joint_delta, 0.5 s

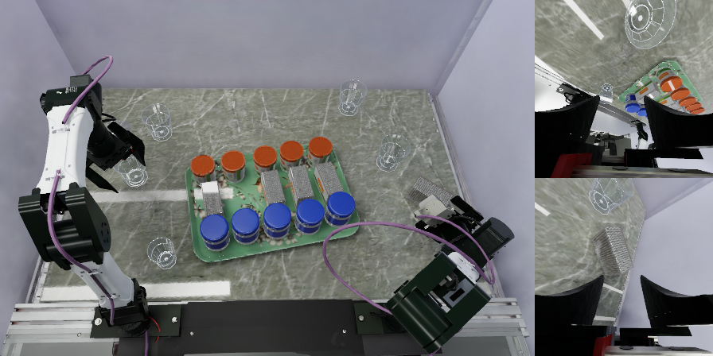R joints -54 62 11 20 -49 -76, 250 -461 81, 94 1 -34, 28 -62 73, 72. L joints 10 98 95 -82 1 -41, 301 336 181, 8 0 -100, 79 -62 6, 86. Camera -180 23 962, 51 -2 -86, -2 -100 2

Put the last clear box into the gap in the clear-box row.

R503496509504515503499 L502501506502497497501
